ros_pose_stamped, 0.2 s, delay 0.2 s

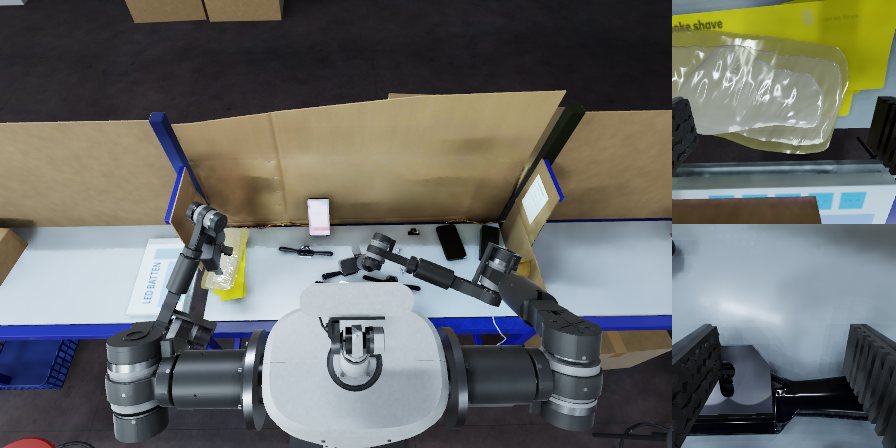R 511 -38 33, 51 13 -85, 26 -97 0, 56. L 474 426 114, -2 1 -100, -100 1 2, 80. Camera -171 21 1281, 56 1 -83, -1 -100 -2
right_pose: {position: {x: 0.5115, y: -0.0379, z: 0.0329}, orientation: {x: -0.953, y: -0.125, z: -0.274, w: 0.033}}
right_gripper: {position: 0.0558}
left_pose: {position: {x: 0.4744, y: 0.4258, z: 0.1144}, orientation: {x: 0.702, y: -0.712, z: -0.009, w: 0.002}}
left_gripper: {position: 0.0800}

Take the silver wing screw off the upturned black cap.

right_pose: {position: {x: 0.5232, y: -0.0339, z: 0.0262}, orientation: {x: -0.968, y: -0.124, z: -0.217, w: 0.026}}
right_gripper: {position: 0.0544}
left_pose: {position: {x: 0.4742, y: 0.4258, z: 0.1141}, orientation: {x: 0.702, y: -0.712, z: -0.008, w: 0.003}}
